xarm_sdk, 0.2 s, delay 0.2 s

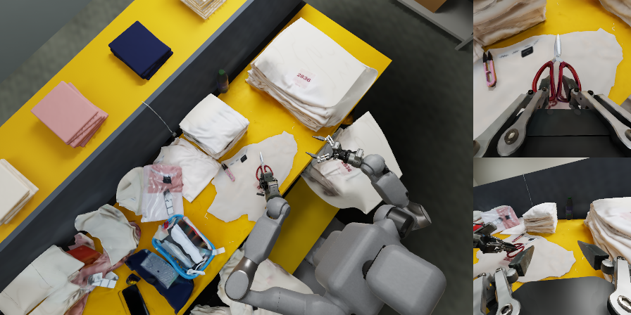R 420 -339 191, 93 25 -29, 25 -97 -2, 88. L 511 -106 67, 51 -43 -74, -64 -77 0, 25. Camera 497 142 1428, 13 -16 -98, -77 -63 0
right.set_servo_cartesian([420.3, -339.2, 191.1, -176.4, -73.3, 11.2])
right.set_gripper_position(850)
left.set_servo_cartesian([510.9, -106.3, 67.1, 179.7, -41.9, -39.2])
left.set_gripper_position(239)

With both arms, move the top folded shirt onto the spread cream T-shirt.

left.set_servo_cartesian([512.4, -80.6, 66.4, 179.7, -41.9, -37.3])
left.set_gripper_position(0)
